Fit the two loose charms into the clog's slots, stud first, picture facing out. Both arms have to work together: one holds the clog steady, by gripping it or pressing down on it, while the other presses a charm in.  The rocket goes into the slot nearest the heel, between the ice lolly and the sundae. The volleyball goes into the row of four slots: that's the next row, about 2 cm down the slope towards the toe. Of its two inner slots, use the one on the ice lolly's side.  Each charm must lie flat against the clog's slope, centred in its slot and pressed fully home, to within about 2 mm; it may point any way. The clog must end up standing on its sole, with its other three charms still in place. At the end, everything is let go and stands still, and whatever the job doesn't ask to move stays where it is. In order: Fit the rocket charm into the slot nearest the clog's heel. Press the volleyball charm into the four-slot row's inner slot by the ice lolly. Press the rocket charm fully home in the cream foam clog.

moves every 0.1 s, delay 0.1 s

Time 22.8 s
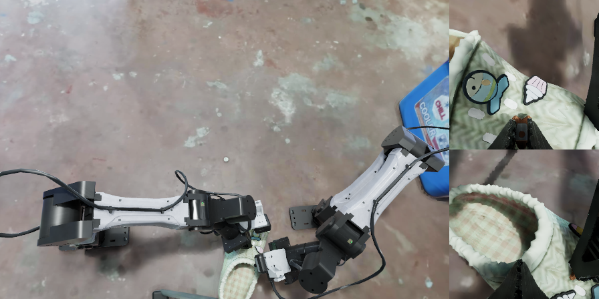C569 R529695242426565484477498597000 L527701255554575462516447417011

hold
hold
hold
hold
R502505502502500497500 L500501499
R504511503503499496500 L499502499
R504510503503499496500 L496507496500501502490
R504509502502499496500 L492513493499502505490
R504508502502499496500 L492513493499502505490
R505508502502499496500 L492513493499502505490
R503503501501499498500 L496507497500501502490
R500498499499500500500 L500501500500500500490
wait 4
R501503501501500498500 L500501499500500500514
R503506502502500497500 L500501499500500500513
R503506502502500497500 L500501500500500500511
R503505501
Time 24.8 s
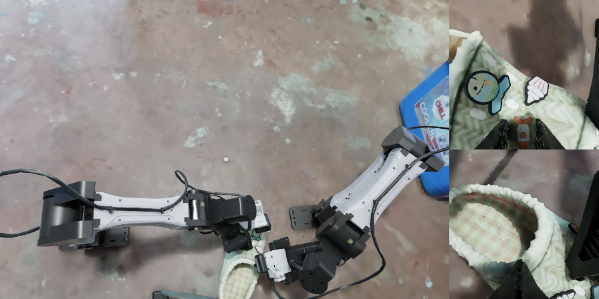C569 R529695242426565484477498597000 L527701255554575463517447417022

R501501501500500499500 L503480505500502497500
R500498500500500500500 L507459512499503494500
R500498500 L506455533503506494500
L506453551506510491500
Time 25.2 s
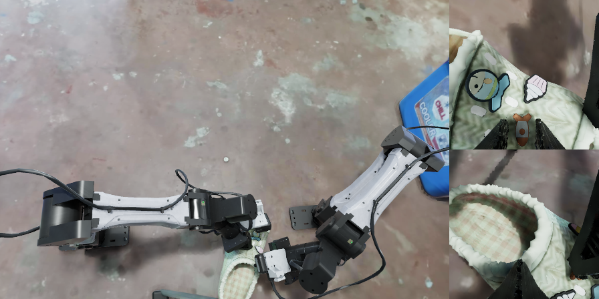C569 R529695242426565484477498597000 L527699256553576463517448417023

L498467570510516488500
L489483576513522487500
L481500575516526486509
L478508572517529484509
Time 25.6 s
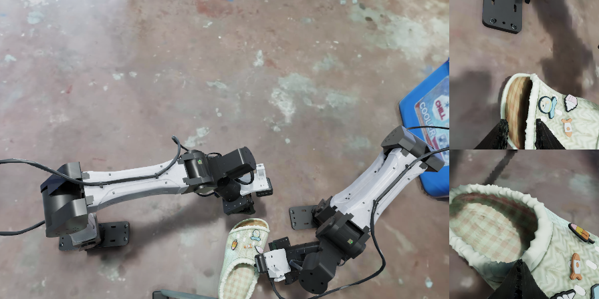C569 R529695242426565484477498597000 L527690281558574467506456410025

L475508568519530481505
L475505568520531478500
L472505565520529476500
L472505562521528475500
